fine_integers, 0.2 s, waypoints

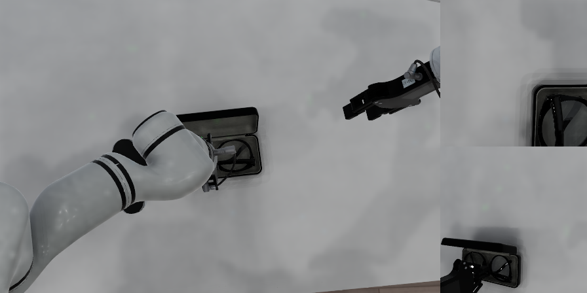R 371 -236 177, 0 53 -85, 0 -85 -53, 40. L 368 -13 25, 17 -15 -97, 98 -3 18, 6. Camera 150 12 924, 26 -5 -96, -17 -98 0
37108,-23588,17685,-25862,39,46,3957,36833,-1287,2515,21020,20160,250,559

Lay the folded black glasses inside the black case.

37101,-23584,17664,-25867,56,58,4021,36819,-1420,2244,21012,20298,172,0
